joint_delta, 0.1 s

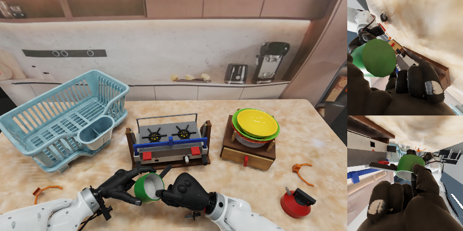R joints -78 -62 36 -68 -83 -22 -65, 313 45 103, -17 88 -44, -52 -45 -72, 1, tips 6 -145 177, -1 -154 177, -10 -140 106, 3 -137 95, 18 -130 87. L joints 62 -36 -7 -84 4 -30 32, 342 89 87, -29 -96 -5, 95 -28 -16, 90, tips -43 99 185, -39 211 186, -15 141 92, 4 140 85, 17 139 82. Camera 92 -13 692, 70 2 -71, 2 -100 -1

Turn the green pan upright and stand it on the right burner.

R492522507467512495514499 L500500500500500500500503
